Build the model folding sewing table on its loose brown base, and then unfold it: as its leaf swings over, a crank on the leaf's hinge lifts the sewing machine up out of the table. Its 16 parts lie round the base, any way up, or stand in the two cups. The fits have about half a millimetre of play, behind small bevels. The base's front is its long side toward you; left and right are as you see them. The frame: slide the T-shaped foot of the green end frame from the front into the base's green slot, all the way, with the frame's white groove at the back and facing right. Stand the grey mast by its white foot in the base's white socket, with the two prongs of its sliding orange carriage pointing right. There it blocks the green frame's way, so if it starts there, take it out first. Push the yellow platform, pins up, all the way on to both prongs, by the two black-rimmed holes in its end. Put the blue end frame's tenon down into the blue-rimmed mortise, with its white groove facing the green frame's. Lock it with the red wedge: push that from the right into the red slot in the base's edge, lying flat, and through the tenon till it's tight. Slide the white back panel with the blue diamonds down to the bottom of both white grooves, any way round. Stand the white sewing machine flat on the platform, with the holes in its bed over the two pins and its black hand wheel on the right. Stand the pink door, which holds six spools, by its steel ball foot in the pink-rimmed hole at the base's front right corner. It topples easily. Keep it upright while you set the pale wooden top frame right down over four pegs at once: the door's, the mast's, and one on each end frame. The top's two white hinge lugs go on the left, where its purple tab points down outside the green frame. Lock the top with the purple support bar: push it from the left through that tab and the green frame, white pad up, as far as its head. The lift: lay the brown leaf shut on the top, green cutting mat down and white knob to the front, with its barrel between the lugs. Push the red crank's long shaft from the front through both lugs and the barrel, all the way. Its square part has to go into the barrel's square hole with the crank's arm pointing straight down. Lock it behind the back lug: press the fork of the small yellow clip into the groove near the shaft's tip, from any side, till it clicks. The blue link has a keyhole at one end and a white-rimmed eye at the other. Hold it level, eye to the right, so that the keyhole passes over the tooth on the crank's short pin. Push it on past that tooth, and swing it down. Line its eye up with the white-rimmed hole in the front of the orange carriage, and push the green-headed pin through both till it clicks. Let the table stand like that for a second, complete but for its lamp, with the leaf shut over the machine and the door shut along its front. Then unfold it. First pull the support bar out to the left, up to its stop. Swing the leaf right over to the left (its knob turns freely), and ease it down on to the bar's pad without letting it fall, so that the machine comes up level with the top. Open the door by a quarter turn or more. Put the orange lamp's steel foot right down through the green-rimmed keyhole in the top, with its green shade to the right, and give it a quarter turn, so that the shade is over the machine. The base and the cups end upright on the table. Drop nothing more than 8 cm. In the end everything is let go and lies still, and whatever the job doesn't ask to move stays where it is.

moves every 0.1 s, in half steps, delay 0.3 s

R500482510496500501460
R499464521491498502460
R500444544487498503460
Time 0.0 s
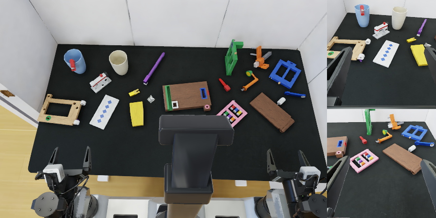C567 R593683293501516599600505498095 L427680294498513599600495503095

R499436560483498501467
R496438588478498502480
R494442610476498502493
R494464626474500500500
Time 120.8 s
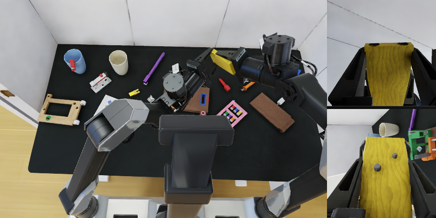C567 R541651357438548561546586478056 L538654363563486576454414522057

hold
hold
hold
hold
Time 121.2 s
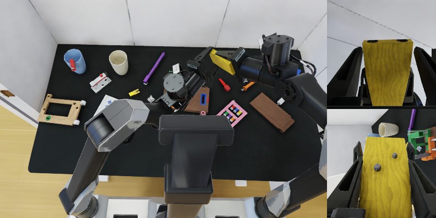C567 R540652357438549561546586478056 L539654363563485576454414522069

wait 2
L490502490
L481504479
L486504483
L487502484
L486502483
L486504483
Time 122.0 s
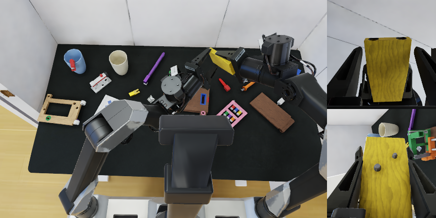C567 R540652357438549561546586478056 L537654361563485576454414522069

L489502483
L492502486
L493504488
L490504488
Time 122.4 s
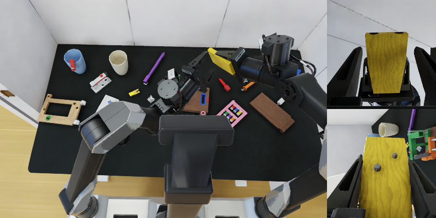C567 R540652357438549561546586478056 L534655358563485576453414522069

L490504488
L494502489
L498500494
hold
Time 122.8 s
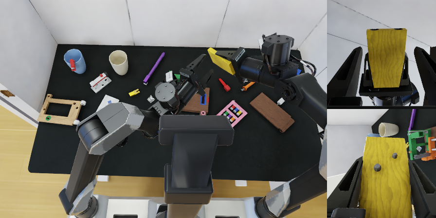C567 R540652357438549561546586478056 L533655356563485576453414522069

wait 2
R501512514506494495490
R503522529515488490490
R525518560528496487490
R544514577536504484490
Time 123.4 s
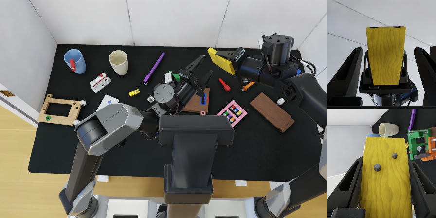C567 R540651357437548561547586481056 L532655355563485576453414522069

R563514593545504479490
R571522597550500473490
R562558586545490466490
R544588570537478463490
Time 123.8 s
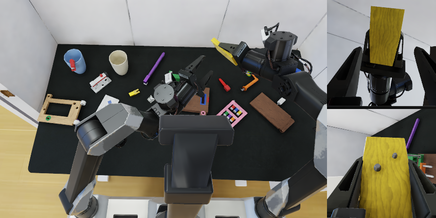C567 R547652371440536572557582507056 L532655355563485576454414522069

R525616547530468463490
R512628531525464464490
R499638508523458468490
R492638493521454472490
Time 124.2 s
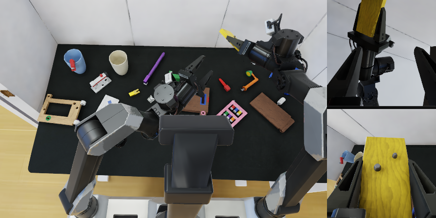C567 R556667385435528571572553545056 L532655355563485576454414522069

R484638474521452478490
R479632461522450482490
R469626443522450490490
R463618432522450495490
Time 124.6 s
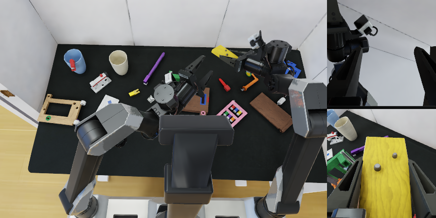C567 R553689384421530554561529574056 L532655355563485576454414522069

R460600425521454501490
R458584423518458503490
R453560432515466503490
R451542442508474504490
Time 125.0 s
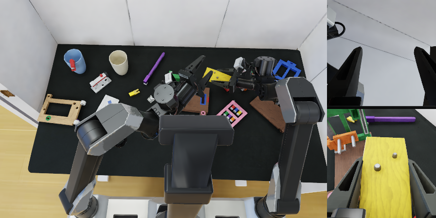C567 R547711371408527529532509594056 L532655355563485576454414522069

R454522465505484503490
R461512483501494502490
R478508492
R491506495
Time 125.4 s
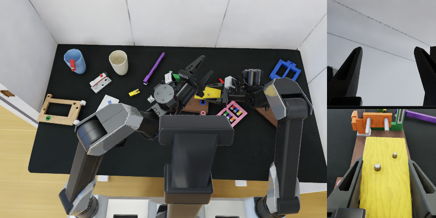C567 R538719361404523513513499599056 L532655355563485576454414522069

R497506497
R500504497
R500504497
R500504497
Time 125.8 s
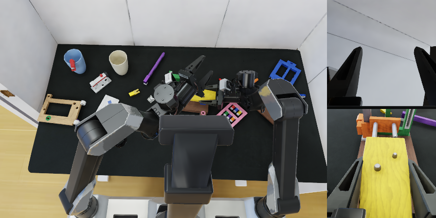C567 R535720360403522512512498599056 L532655355563485576454414522069

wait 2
L500516500504496512500
L500532500508492522500
L499554498509490534500
L500570497511486545500
L498584494513486554500
